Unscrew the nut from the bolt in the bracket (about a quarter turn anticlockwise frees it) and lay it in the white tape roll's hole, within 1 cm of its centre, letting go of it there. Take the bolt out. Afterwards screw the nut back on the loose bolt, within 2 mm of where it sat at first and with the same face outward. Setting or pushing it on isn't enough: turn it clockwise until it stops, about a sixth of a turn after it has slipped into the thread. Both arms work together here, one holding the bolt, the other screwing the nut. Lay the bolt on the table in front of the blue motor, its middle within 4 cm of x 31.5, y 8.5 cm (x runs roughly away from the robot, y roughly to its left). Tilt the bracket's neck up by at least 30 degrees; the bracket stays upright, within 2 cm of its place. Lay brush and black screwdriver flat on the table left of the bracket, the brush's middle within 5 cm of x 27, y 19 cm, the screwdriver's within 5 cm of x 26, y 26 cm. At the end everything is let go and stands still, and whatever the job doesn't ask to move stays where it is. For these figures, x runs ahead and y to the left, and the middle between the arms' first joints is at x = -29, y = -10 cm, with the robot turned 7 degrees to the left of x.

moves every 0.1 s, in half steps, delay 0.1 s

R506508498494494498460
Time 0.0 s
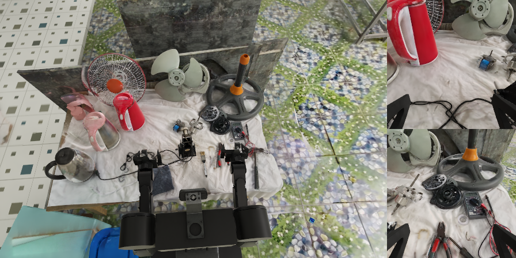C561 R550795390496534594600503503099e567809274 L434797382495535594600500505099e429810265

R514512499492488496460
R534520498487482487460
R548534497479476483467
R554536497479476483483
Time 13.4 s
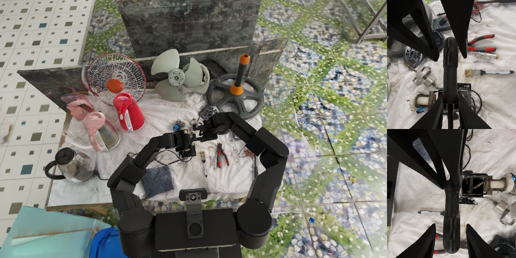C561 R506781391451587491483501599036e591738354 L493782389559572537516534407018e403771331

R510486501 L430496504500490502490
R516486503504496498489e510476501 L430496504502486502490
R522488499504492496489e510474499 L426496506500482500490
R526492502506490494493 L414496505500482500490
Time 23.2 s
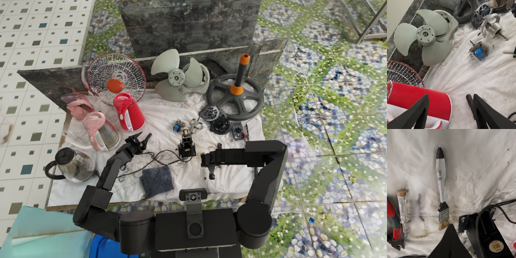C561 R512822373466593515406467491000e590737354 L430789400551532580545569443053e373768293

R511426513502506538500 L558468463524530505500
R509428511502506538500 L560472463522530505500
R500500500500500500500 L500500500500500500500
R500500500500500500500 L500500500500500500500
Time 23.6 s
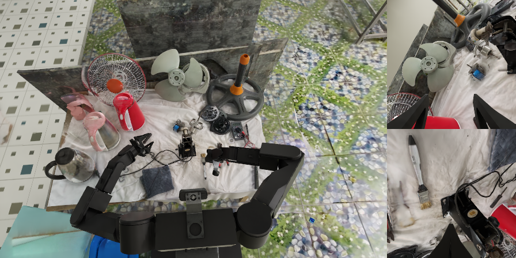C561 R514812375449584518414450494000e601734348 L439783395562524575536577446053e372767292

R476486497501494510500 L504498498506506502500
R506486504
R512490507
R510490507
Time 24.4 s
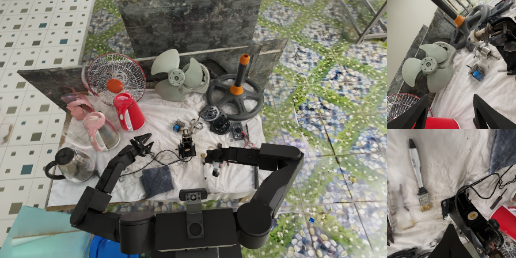C561 R512812374447583517415448493000e601735348 L439783395563523574535577447053e372766291

R500496504
R502498504
R500496504
R502498502
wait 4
R498510498500500494526
R498520494499500486526
R491536483498498474520
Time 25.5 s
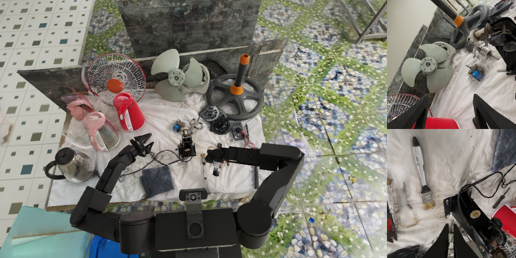C561 R515813375452586519412452495021e599735349 L439783395563523574535577447053e372766292

R477546477498496468500
R472556468496494466500
R482560471496496464500
R487564477494498462500
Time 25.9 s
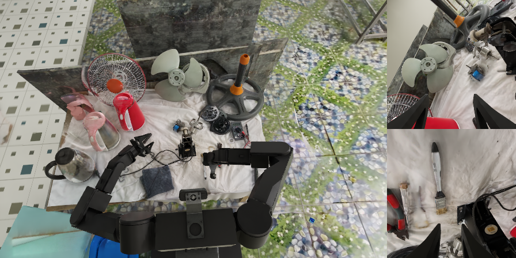C561 R514821373475595520403476494024e588737355 L439783395563523574535577447053e372766292

R487564481494498466500
R487550481495498478500
R495546482495498486500
R499544484495500488500
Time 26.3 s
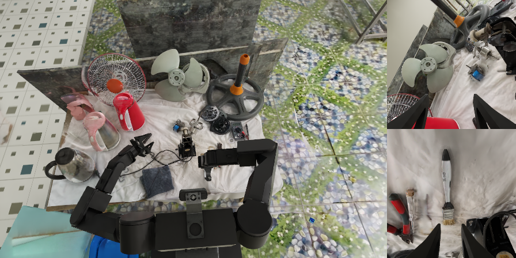C561 R513828372491598519400492494024e577740360 L439783395563523574535577447053e372766292

R497546484495500488500
R489540481494498492500
R493534484496498492500
R495532486496498494500
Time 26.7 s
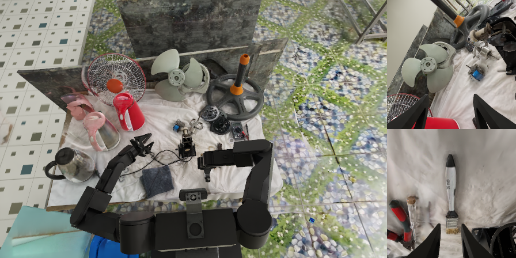C561 R513832372496598519400497495024e574742360 L439783395563523574535577447053e372766292

R493534482496496496500
R495532484
R491530483
R491524485
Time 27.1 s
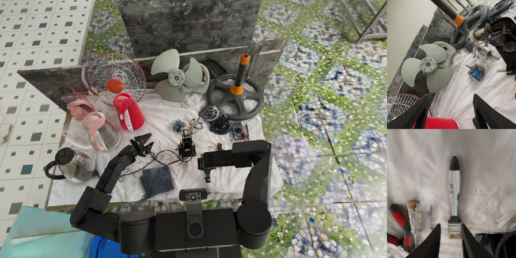C561 R514835372498598519400499495024e572744360 L439783395563523574535577447053e372766292

R491520483
R493518484
R491518483
R493516484
R493516484
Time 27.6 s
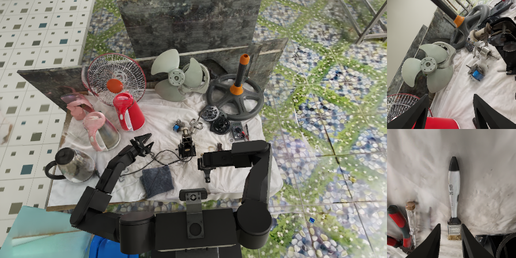C561 R514836372499598519400499495024e572745360 L439783395563523574535577447053e372766292

R493512488
R496506494
hold
hold
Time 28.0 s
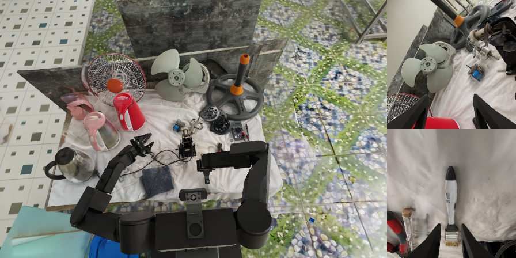C561 R513838370499598517400500494024e570746360 L439783395563523574535577447053e372766292

hold
R498510500
R498520500
R500524502
R502522500
R502516502
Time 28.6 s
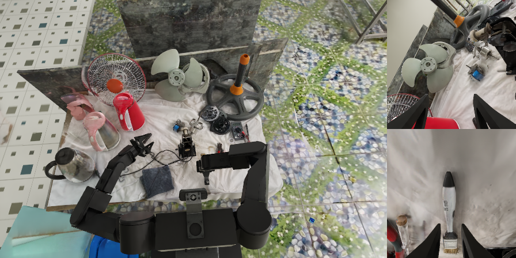C561 R513841370499598517400500494024e569748360 L439783395563523574535577447053e372766292

R500514502
R500514502
R500516502
R502512500
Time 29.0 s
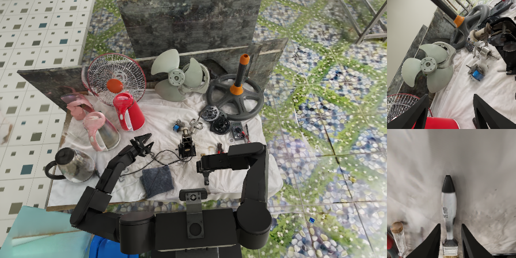C561 R512844371499598518400500494024e568749360 L439783395563523574535577447053e372766292

R502506500
R500502500
hold
hold
R500502502500500500475
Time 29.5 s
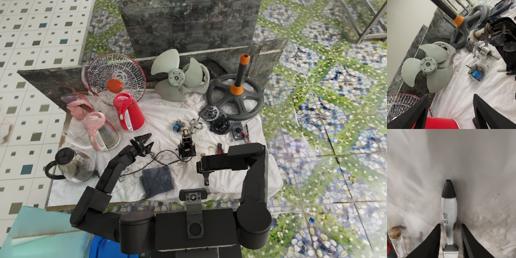C561 R513845370499598517400500494024e568750360 L439783395563523574535577447053e372766292

R500502502500500500475
R500502500500500500487
R502502500500502500489
R502502498500502500489
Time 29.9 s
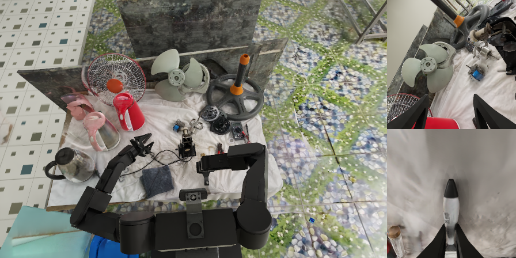C561 R512845371499598518400500494011e568749360 L439783395563523574535577447053e372766292

R502502498498500500489
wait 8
R502496500
R502492498
R502476500
R500460500
R498434502500502506490
R499414510503502510490
R505424518505502510490
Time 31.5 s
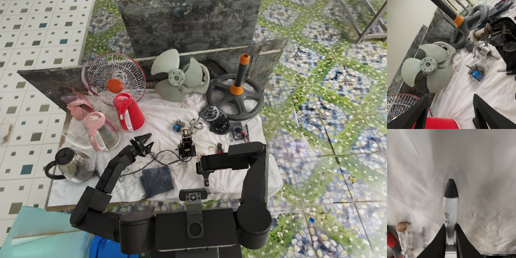C561 R512838368498599516400499493011e571746360 L439783395563523574535577447053e372766292

R509430515503504518490
R506426506500504528490
R511420513502506536490
R513422517504506538490
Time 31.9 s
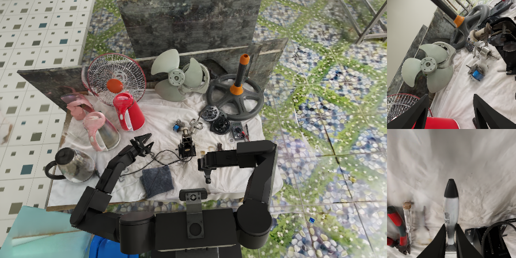C561 R512828369485598516401486494011e580741358 L439783395563523574535577447053e372766292

R513426511504506538490
R513426511504504538490
R513424515504506538490 L510496493504504500500
R515426517504506536490 L519492487510510503500
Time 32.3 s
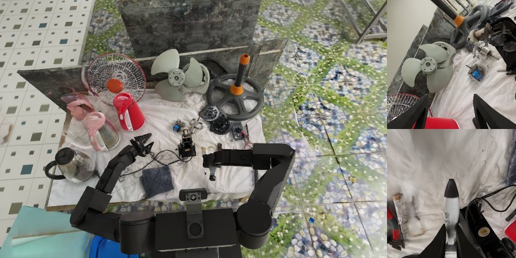C561 R512815370456588517410456497011e597737350 L439783395563522574534578447053e372767292

R513430515504506538490 L542488472516520503500
R515434513502506536490 L560484459522526503500
R518460507501506520490 L544492467514518503500
R515458511501506522490 L548496467512518501500
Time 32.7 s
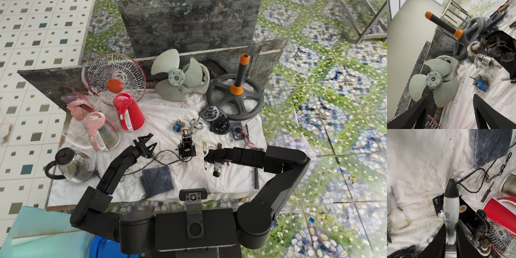C561 R513805373438576519422437498011e608735342 L447780390572515568525585454053e372767292

R504444508500504534490 L558492461520524503500
R519460515503508520490 L550494469512520501500
R521462517501508520490 L556494469512520499500
R507444516500504532490 L566488468520526501500
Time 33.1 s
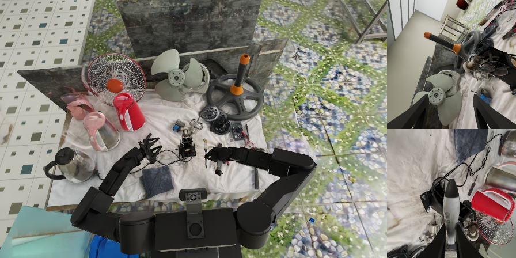C561 R511797372424563518436423498011e613735337 L454778385580510559516591462053e373768293

R519460521501508520490 L556488475512520499500
R526466530503510518490 L557486479514520501500
R512450527502508530490 L563476480524524503500
R519462525501508520490 L555476485518518499500
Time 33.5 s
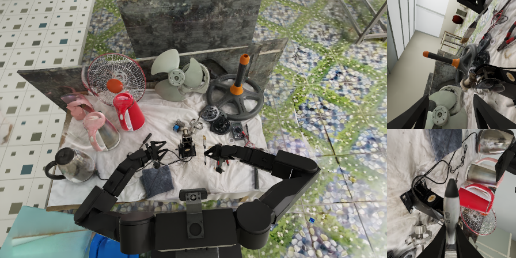C561 R511790374415549519450414499011e616736334 L463778380587507548509595469053e375770295

R518466529501508520490 L559480483518520499500
R510450533502508530490 L567482482524526501500
R514466529501508520490 L555482491514520499500
R510468531501508520490 L552488495514518501500
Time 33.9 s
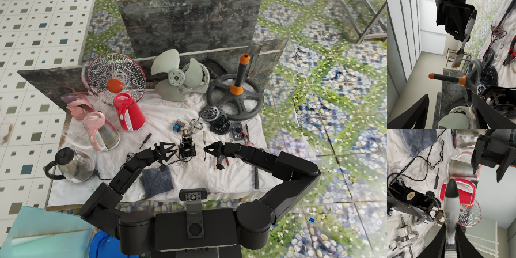C561 R510783378408533522466406500011e617739332 L477775375594501533505598482053e380773301

R500456534502506530490 L560490496522522503500
R502468528501506522490 L552490501514516499500
R488476525501506522490 L554492505512514499500
R473466522502504530490 L560498506516516503500
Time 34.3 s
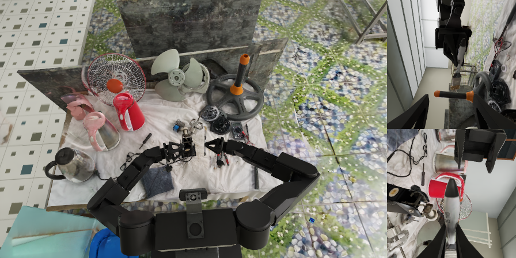C561 R510778383405516525483401501011e616743331 L486774373598501521500600494053e385775308

R475476521501502524490 L556492507510512501500
R483482517501502516490e486530503 L552490507504506498500
R493482518501504512490 L543498513
R491482514501502512490 L545498511502502500500
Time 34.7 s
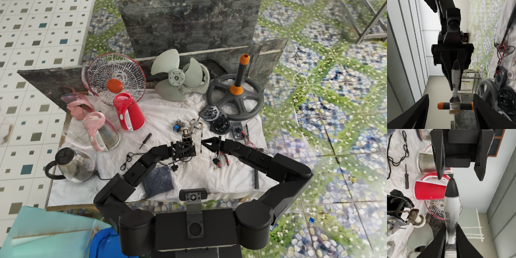C561 R506776385404504526496400501011e613748333 L496774374599500515500600499053e391776314

R491482510501500510490 L536494506
R497484510502502506490 L523494509
R502486508 L521496511
R504486506 L525496510e523510513
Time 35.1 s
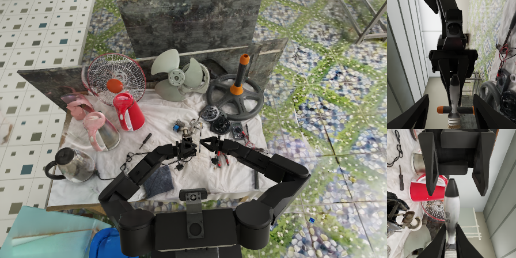C561 R504775385403501525499400501011e612750333 L501774375599500514500600499053e395778317

R504484506 L522496507e523510511
R504484508 L519494509
R502488506 L512496509
R502494502 L514496509
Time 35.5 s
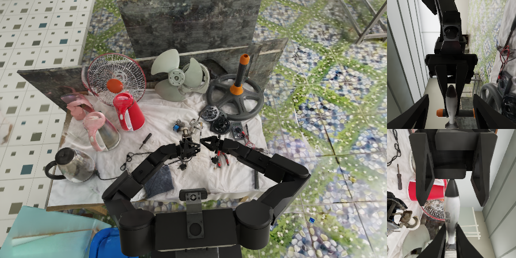C561 R505774386403500526500400501011e612750333 L505774375599500514500600500053e398779318

R502494502 L516494509
R502496502 L512494509
L506494508
L504494508
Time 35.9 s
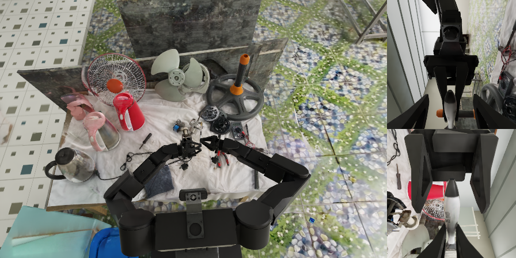C561 R505774386403500526500400500011e612750333 L507774375599500514500600499053e399780319

L502494506
L504494506
L502496506
L502498504
hold
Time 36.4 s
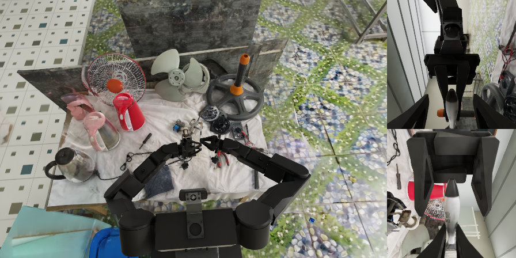C561 R505774386403500526500400500011e612750333 L507773376599500514500600500053e399780320

hold
hold
L502498500500500500460
L502498500500500500460
L504498500500500500461
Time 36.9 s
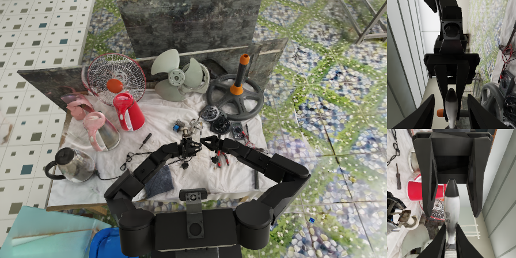C561 R505774386403500526500400500011e612750333 L507773376599500514500600500019e400780320

L504500500500500500482
L504498500500502498488
L504500500500502500488
R498500498498500500520 L502498500500500500488
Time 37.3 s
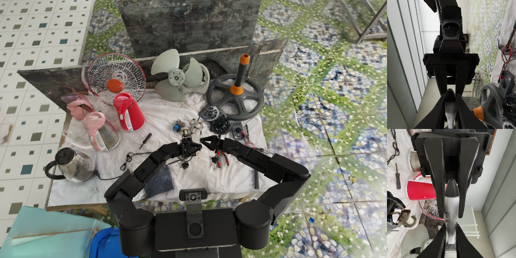C561 R505774386404500526500400500011e612750333 L507774376599500514500600500013e400780320

R498500498498500500520
R498500498500500500517
hold
hold
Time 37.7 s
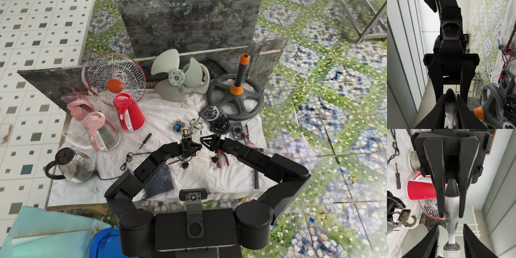C561 R505774387404500527500400501029e612750333 L507773376599500514500600500013e399779320

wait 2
L496500500
L490500499
R506500496 L460498504504500506490
R510500495 L432498504505502512490
R514502497 L429496508505498512490
R528504500496502496494 L429492514507500518490
